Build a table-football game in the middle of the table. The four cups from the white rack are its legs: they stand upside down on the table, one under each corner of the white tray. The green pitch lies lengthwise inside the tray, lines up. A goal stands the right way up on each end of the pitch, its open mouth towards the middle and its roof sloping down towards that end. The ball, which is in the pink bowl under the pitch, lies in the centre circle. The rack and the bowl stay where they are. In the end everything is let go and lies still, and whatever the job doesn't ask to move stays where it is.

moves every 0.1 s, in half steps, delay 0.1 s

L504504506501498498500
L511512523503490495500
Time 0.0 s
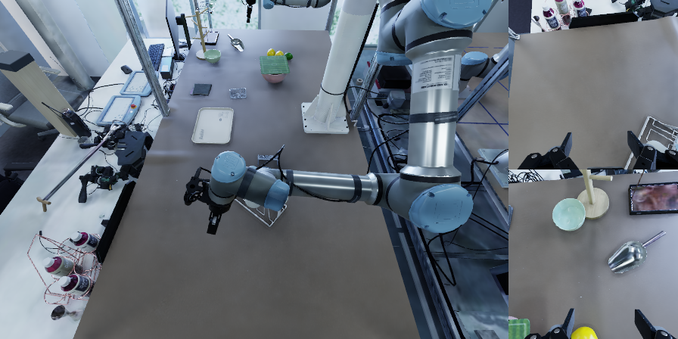C555 R488693720485599494506507600088 L466687329474597501514502599087

L525524550507480490500
L541538581510468485500
L561550609510456478500
L580560631510446474500
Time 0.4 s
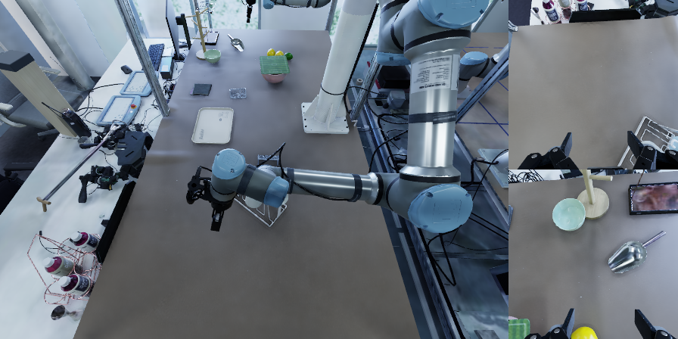C555 R488693720485599494506507600088 L470690336479598502504499600087

L595564645509440471500
L608566651508434469500
L616562648506434469500
L618554640503436470500
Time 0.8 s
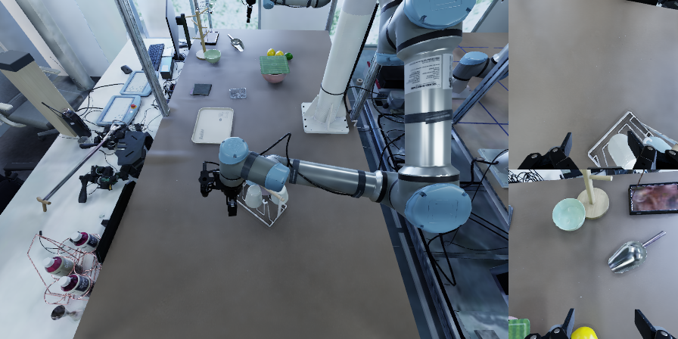C555 R488693720485599494506507600088 L481698353490600502479496598087

L612546624499440473500
L600534602498450477500
L578524574498462481500
L552514549499476488500
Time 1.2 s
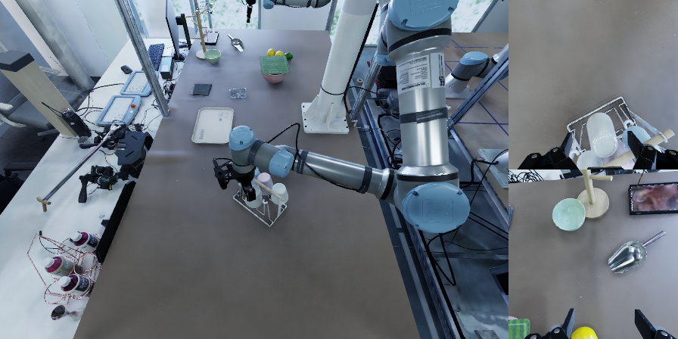C555 R488693720485599494506507600088 L493703367501600501456499590087

L531508528499486493500
L516504514499492497500
L507502508
L503500504
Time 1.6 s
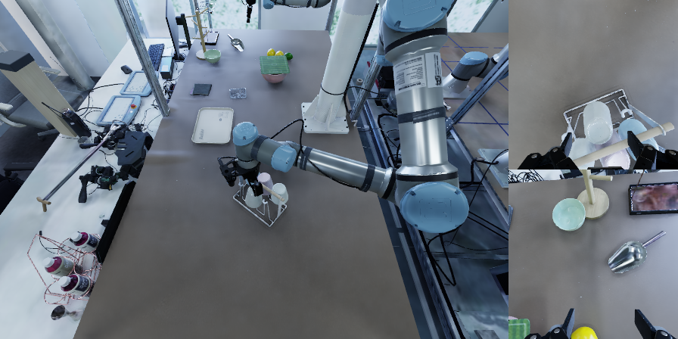C555 R488693720485599494506507600088 L497704371504600501451501587087

hold
hold
hold
hold
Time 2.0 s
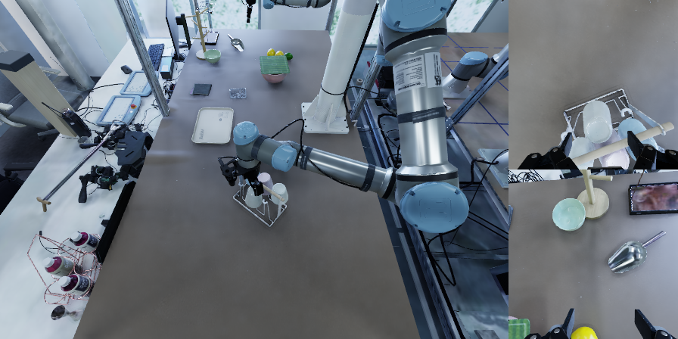C555 R488693720485599494506507600088 L497704371504600501451501587087

hold
L503512499500488500491
L504524500498476499491
L504528500498472499491
L505536498498474499490
L505540498498480499495
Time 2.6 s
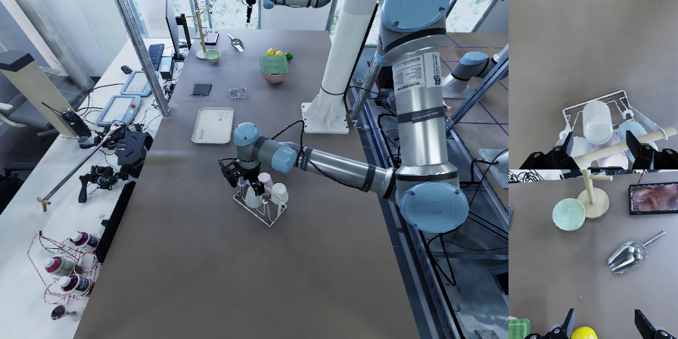C555 R488693720485599494506507600088 L498706371504600500443502582078

L505546498500484500500
L504540497500488500500
L503542499501492498500
L503542499
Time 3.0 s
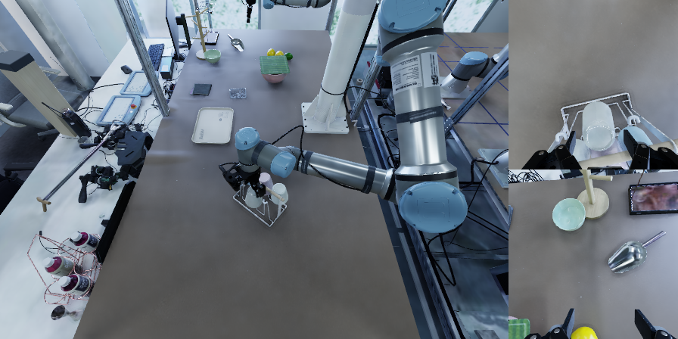C555 R488693720485599494506507600088 L498711371504600500438502579078

L503546499
L502542501
L500532500500500500460
L500522500500500500460
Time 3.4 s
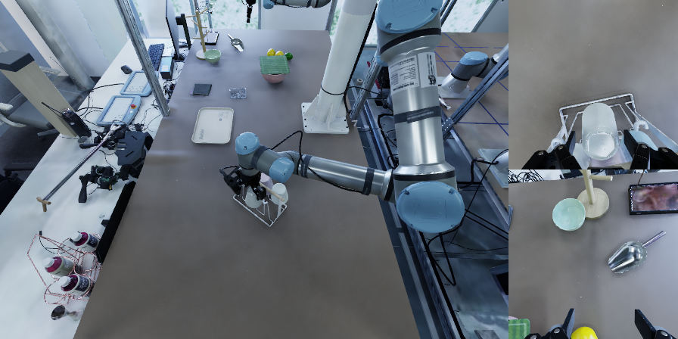C555 R488693720485599494506507600088 L498716371505600501437502578078

L500512500500500500460
L500506500
L500504500500500500460
L500496500500500500460
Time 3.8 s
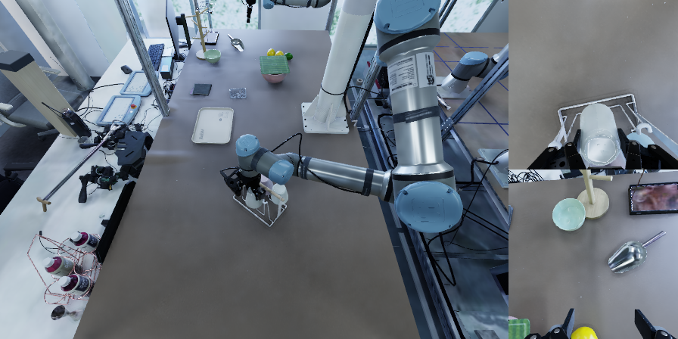C555 R488693720485599494506507600088 L499717371504600501437502578061

L500496500500500500460
L500496500500500500460
hold
hold
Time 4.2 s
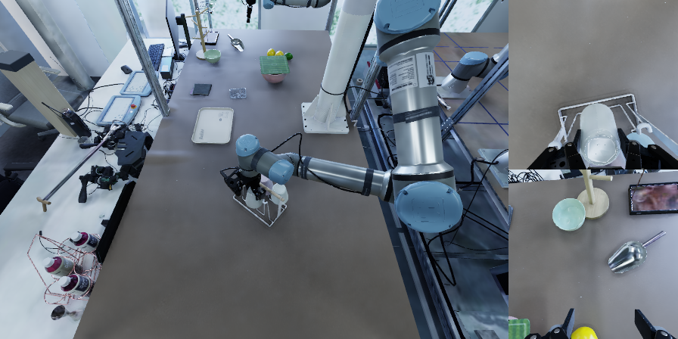C555 R488693720485599494506507600088 L499717371504600501437502578061

hold
hold
L496494494503500499490
L492492489504500497490
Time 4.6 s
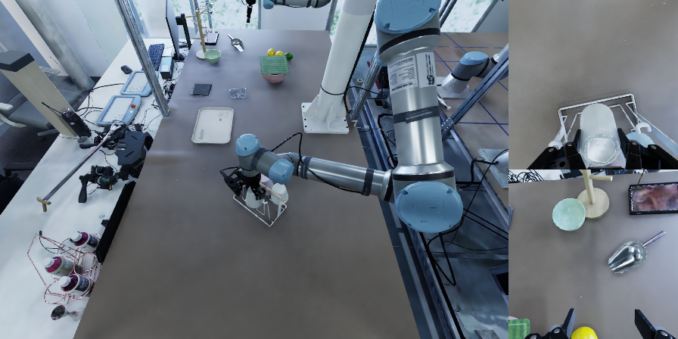C555 R488693720485599494506507600088 L498717371504600501437502578061

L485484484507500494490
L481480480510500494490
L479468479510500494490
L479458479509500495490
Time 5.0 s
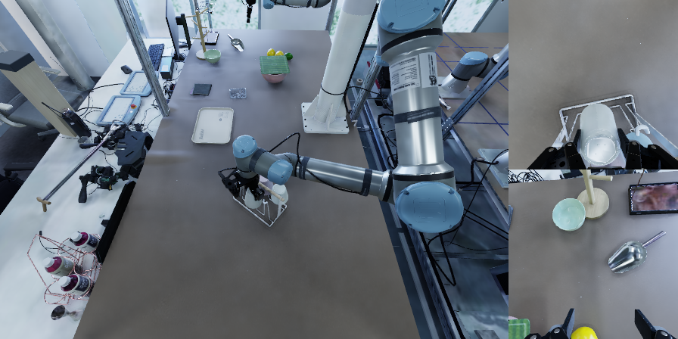C555 R488693720485599494506507600088 L497715369506600504437501578061

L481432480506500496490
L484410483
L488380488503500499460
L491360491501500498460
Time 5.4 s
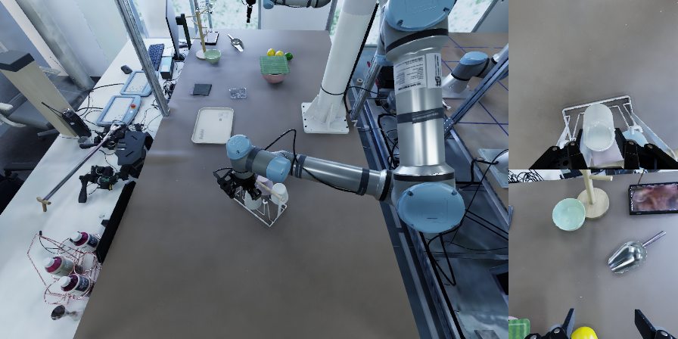C555 R488693720485599494506507600088 L495708367508600506437500578053

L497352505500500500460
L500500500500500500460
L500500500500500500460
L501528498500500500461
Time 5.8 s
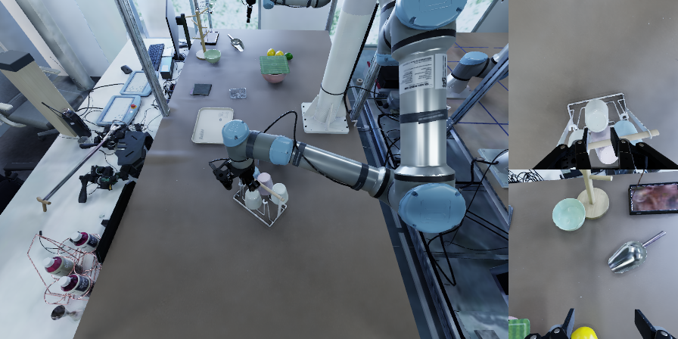C555 R488693720485599494506507600088 L494694366508599506437500578037

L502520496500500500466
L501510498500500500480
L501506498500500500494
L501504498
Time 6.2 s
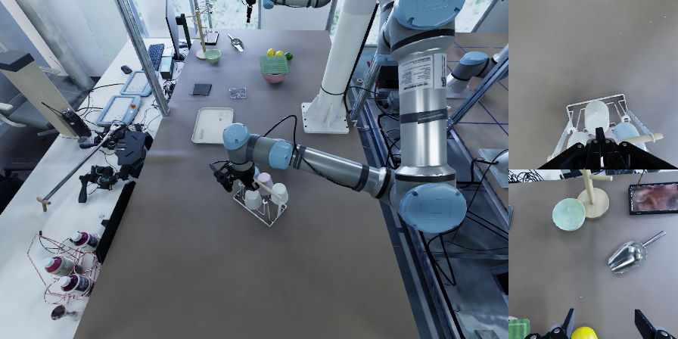C555 R488693720485599494506507600088 L494697366508599506437500578001

L500504500
L500504500
hold
hold
hold
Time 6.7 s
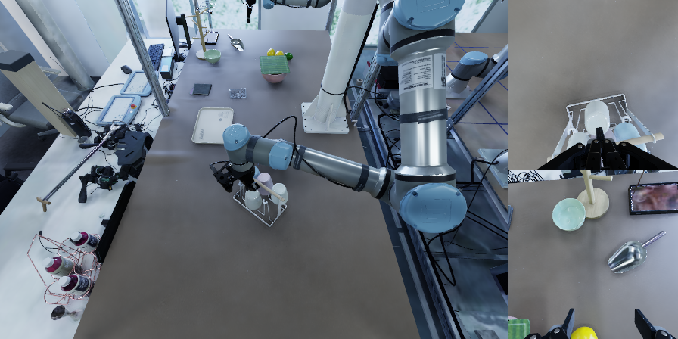C555 R488693720485599494506507600088 L494697366508599506437500578001

hold
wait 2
L500508500501508498540
L500518500504514497540
L502528501506522496540
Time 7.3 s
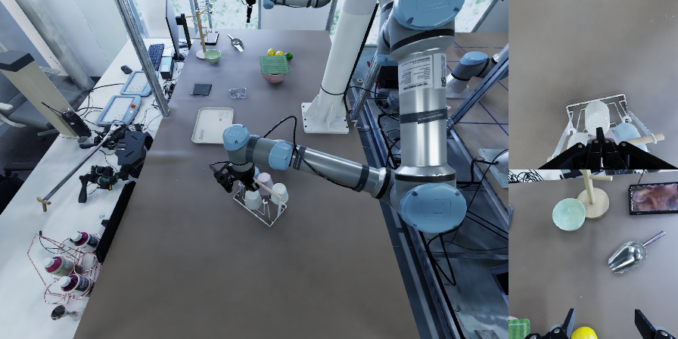C555 R488693720485599494506507600088 L494698366508599506438500578001

L501534503506526496540
L503538504508528497540
L503538504509528495540
L505540504509530495540
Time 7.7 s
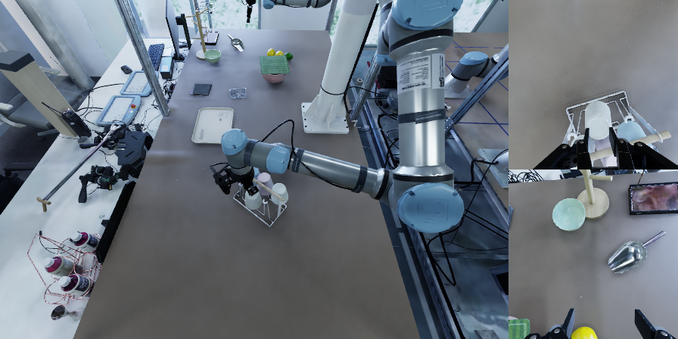C555 R488693720485599494506507600088 L494702366511599508447499585040

L505540504509530495538
L505540504509530495535
L506540505509530495525
L506542505506522496511
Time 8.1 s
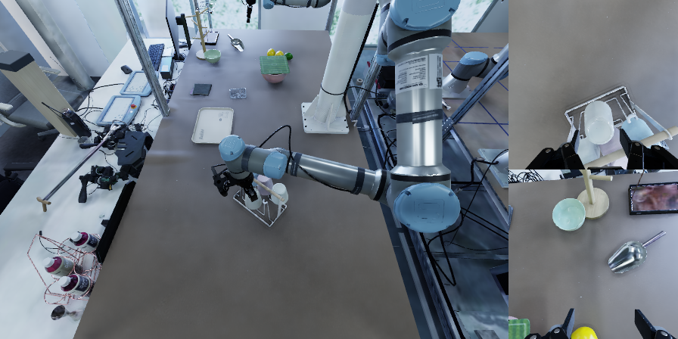C555 R488693720485599494506507600088 L495707366514599510458497591077

L506544505504516497500
L508546506503510499500
L506540505
L506540505
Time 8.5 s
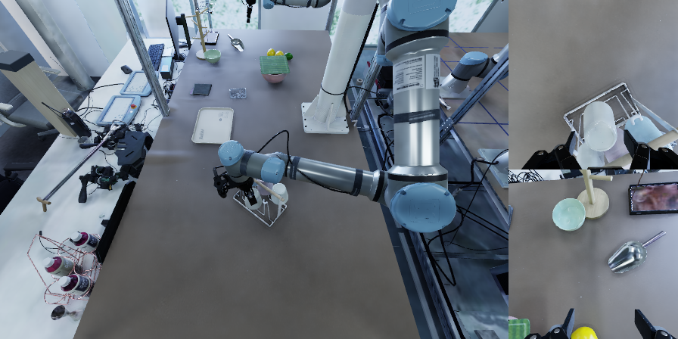C555 R488693720485599494506507600088 L496712367515598511464495593078

L507542503
L507544503
L507540503
L505530503500500500460
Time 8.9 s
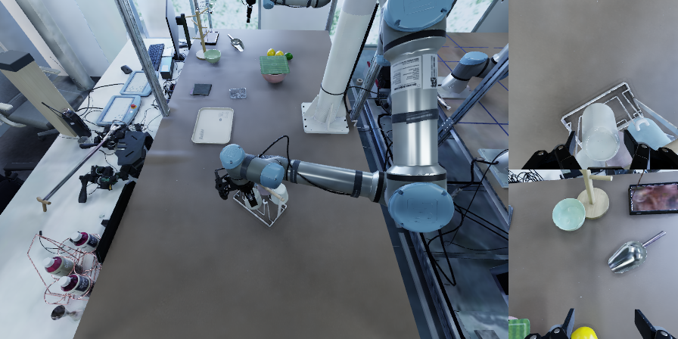C555 R488693720485599494506507600088 L496716368515598511464495593078

L504518502500500500460
L503510499500500500460
L503504499
L503502499500498500460
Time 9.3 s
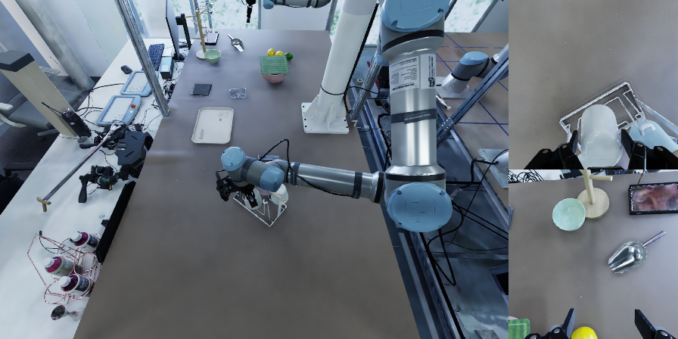C555 R488693720485599494506507600088 L497719368515598511464495593062

L504498497498498499460
L504498497498498499460
L504498497498500499460
hold
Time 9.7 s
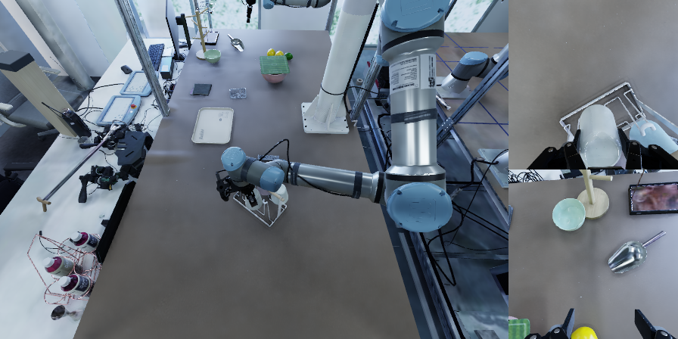C555 R488693720485599494506507600088 L497719368515598511464496593062

hold
hold
hold
L497494501498500504490
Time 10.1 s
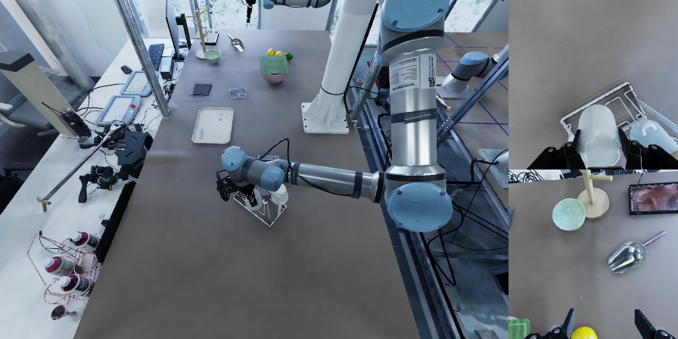C555 R488693720485599494506507600088 L497719368515598510464496593062

L496490500496500505490
L492482498492500507490
L490476498489500510490
L489464495488500507490
L487454494489500508490
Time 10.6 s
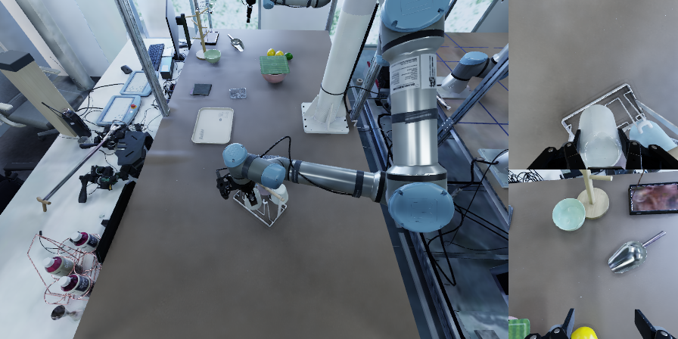C555 R488693720485599494506507600088 L496717368513599507464498593062

L488428492493498506490
L487406490496498505490
L489378490
L491358491
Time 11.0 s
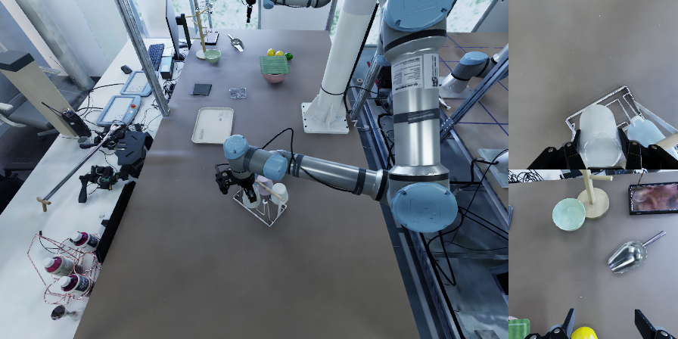C555 R488693720485599494506507600088 L495708367510599504464500593062

L496350505
L499348517
L505358540
L509366562
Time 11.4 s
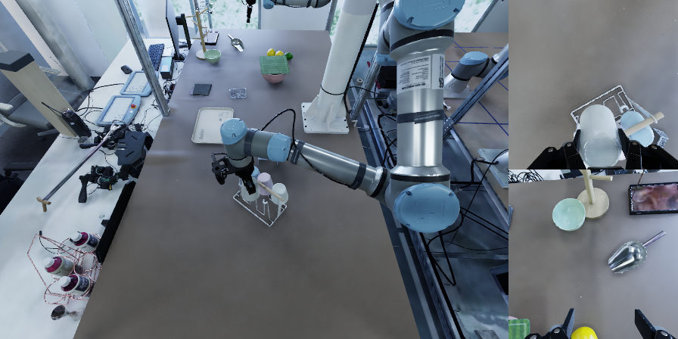C555 R488693720485599494506507600088 L494690367510599503464501593062

L513380581
L515388595
L512418577
L507446554
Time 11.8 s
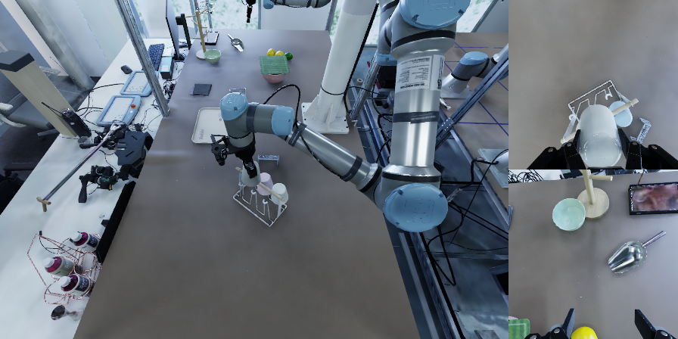C555 R488693720485599494506507600088 L496676377510599503464500593062

L505468531
L501484516
L500492509
L498496504
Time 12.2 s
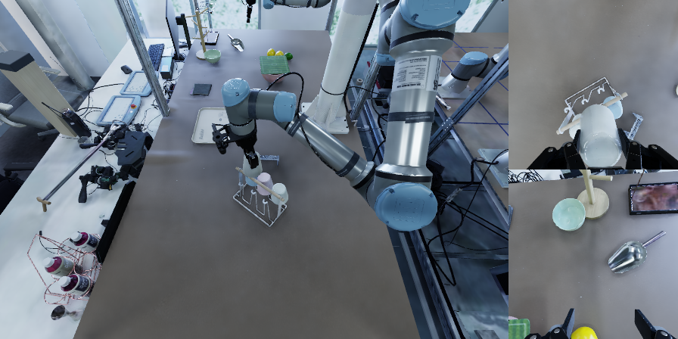C555 R488693720485599494506507600088 L497673381510599503464500593062

hold
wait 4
L493506506
L477520525496502498490
L452542559493504497490
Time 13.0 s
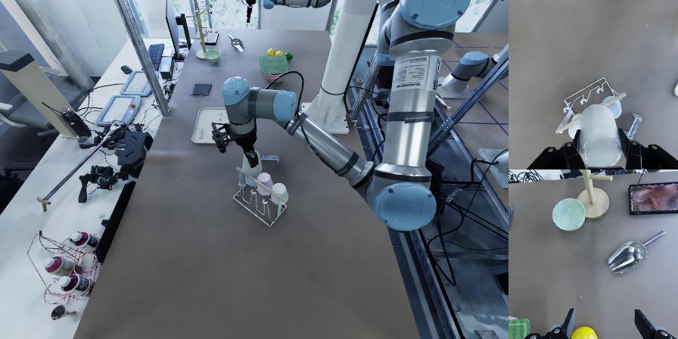C555 R488693720485599494506507600088 L496673381510599504464500593062

L426570605491506496490
L403600658488506497490
L390630718486506498490
L414610687489504499490
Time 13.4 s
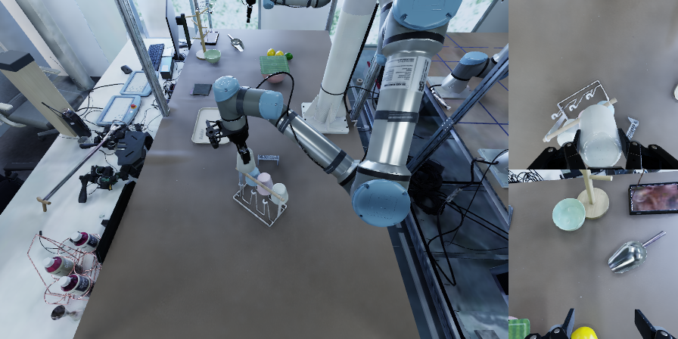C555 R488693720485599494506507600088 L486681394511599499466505594062

L421628737491506500490
L449596682494504499490
L457620745496504500490
L473592693
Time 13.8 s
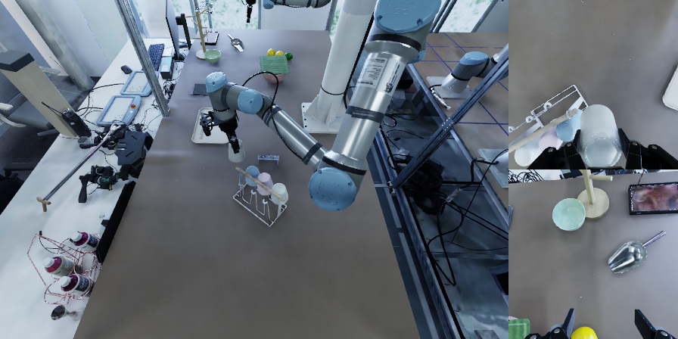C555 R488693720485599494506507600088 L477695419511599495467508594062

L489618767499504502490
L499592712
L523614788
L526588727
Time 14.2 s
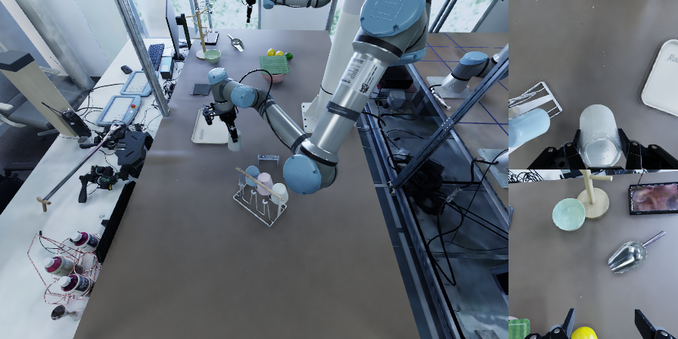C555 R488693720485599494506507600088 L475707447511599495468508595062

L559604800505500503490
L553580733
L593590799509498500490
L579568730507498499490
